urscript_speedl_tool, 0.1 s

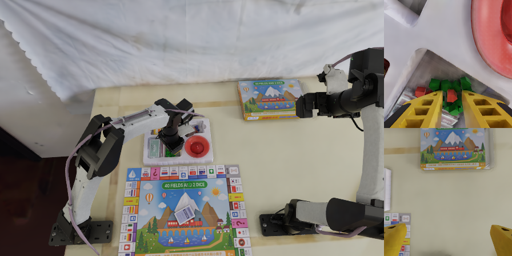R 369 554 399, -2 88 47, 100 1 4, 94. L -76 848 418, 0 100 -3, 64 -2 -77, 20. Camera 874, 0 86 51, 100 0 0

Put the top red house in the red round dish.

speedl(in_tool([0.000, 0.000, 0.000, 0.00, 0.00, 0.00]), a=5) # right
rq_move(0) # right
speedl(in_tool([-0.001, -0.002, 0.004, 0.00, 0.00, 0.00]), a=5) # left
rq_move(216) # left
